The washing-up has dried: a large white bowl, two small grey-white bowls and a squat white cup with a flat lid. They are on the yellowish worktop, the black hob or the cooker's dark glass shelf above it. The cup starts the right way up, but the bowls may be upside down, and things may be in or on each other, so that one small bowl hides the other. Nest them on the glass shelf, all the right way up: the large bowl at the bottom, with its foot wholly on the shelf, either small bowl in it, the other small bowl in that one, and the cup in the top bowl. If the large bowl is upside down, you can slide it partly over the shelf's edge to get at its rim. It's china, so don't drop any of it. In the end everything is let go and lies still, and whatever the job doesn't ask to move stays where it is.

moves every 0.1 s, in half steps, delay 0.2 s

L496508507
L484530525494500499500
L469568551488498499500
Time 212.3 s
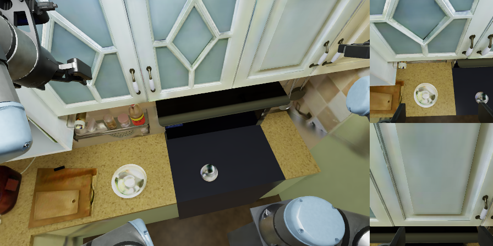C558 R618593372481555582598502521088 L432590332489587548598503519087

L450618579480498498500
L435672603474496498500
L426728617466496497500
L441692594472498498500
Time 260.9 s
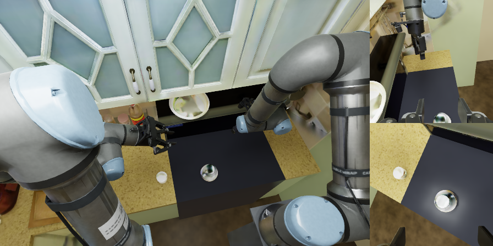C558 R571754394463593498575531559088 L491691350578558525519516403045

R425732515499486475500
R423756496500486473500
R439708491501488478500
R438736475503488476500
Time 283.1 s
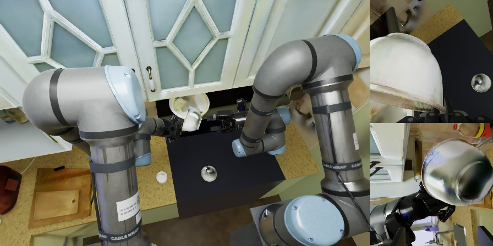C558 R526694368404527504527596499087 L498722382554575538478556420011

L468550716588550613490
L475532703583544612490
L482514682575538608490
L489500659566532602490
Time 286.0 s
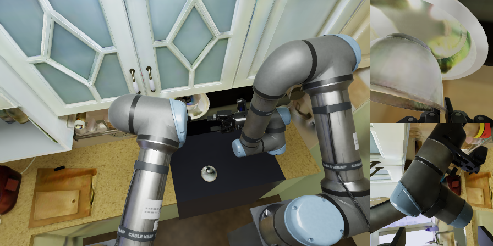C558 R526694368404527504527596499087 L493732437497557582403520483011

L496528528
L497532524
L497538522
L497542522
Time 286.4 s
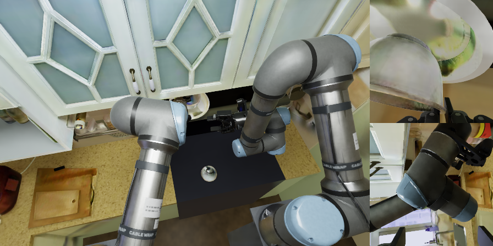C558 R526694368404527504527596499087 L493735441497557582403520483011

L496534518
L496536518
L497538516
L497542514
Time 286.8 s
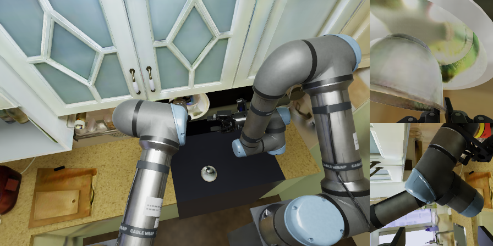C558 R526694368404527504527596499087 L493740443497557582403520483011

L496538511
L496540509
L496538509
L496534507
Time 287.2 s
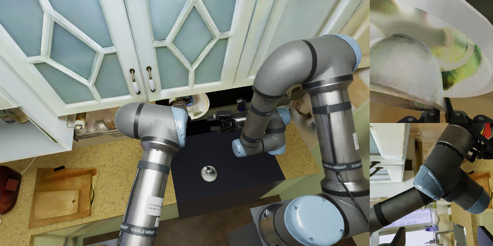C558 R526694368404527504527596499087 L492744444497557582403520483011

L497530505
L497524503
L497518503
L497512503
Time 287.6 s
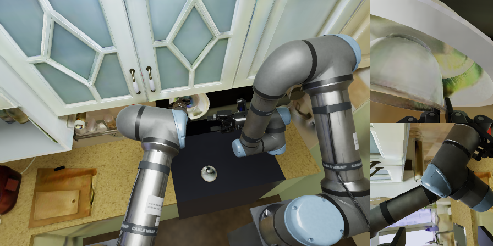C558 R526694368404527504527596499087 L492748445497557582403520483011

L497506503
L498504502
hold
L498500502500500500522
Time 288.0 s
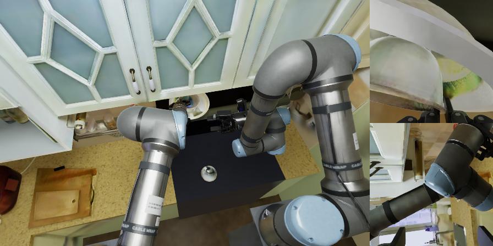C558 R526694368404527504527596499087 L492750445497557582403520483011

L498500502500500500522
L498500502500500500522
L498500502500500500522
L498500500500500500519
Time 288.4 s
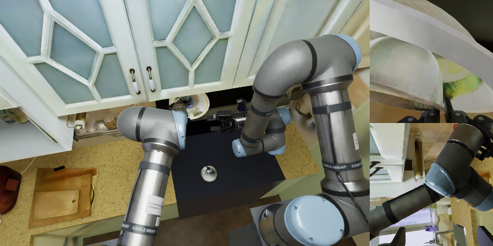C558 R526694368404527504527596499087 L492750445497557582403520483013

hold
hold
hold
hold
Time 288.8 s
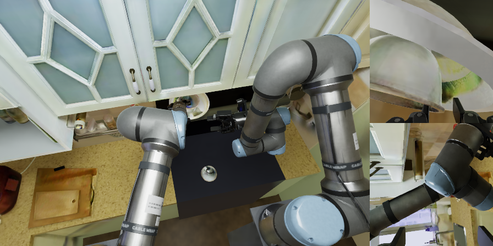C558 R526694368404527504527596499087 L492750445497557582403520483032

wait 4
L500492492
L502486482
L502484482
L501476476
L504474472
L503470466
L504468464
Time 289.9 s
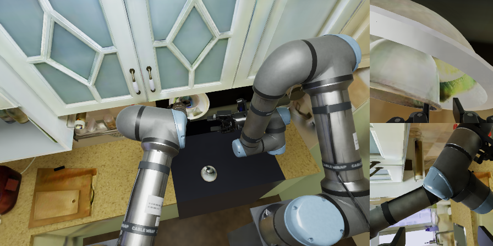C558 R526694368404527504527596499087 L492748442497557582403519483032

L503472468
L503472468
L503472468
L503476474
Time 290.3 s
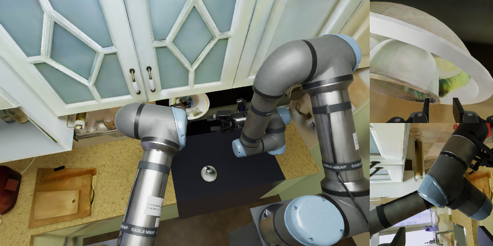C558 R526694368404527504527596499087 L492745438497557582403519483032

L502482480
L503486488
L503490495
L502494498
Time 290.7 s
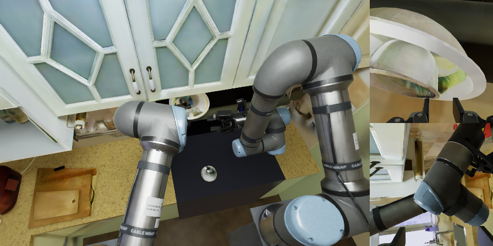C558 R526694368404527504527596499087 L492743435497557582403519483032

L502494500
L502496500
L502496502
L502496502
L502496502
L502496502
L502496502
L502496502
L502496502
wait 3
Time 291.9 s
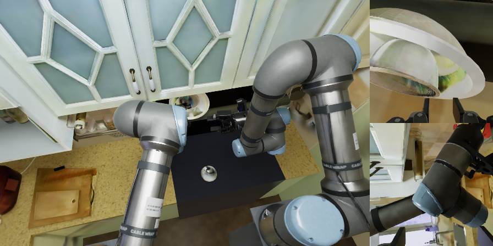C558 R526694368404527504527596499087 L492742435497557582403520483032

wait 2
L499502496497500497500
L497502487492500488500
L492500472485498474500
L485498448474496458500
L480494422463490441500
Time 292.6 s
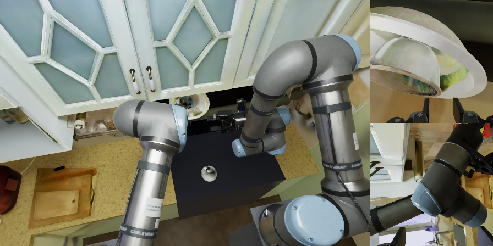C558 R526694368404527504527596499087 L493742434499559581404522482032

L479484389453484424500
L482472355442478408500
L487454319432470396500
L496432287424462386500
